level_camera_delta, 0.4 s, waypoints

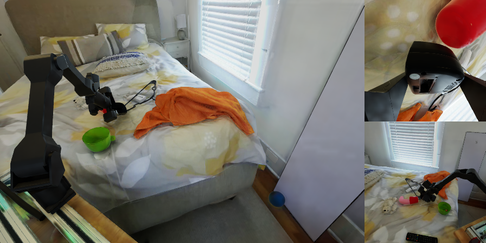R -401 474 822, 15 78 61, -29 -56 78, 64. Camera 535, -5 58 81, 100 8 0

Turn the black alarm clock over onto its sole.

R508496507518535542489
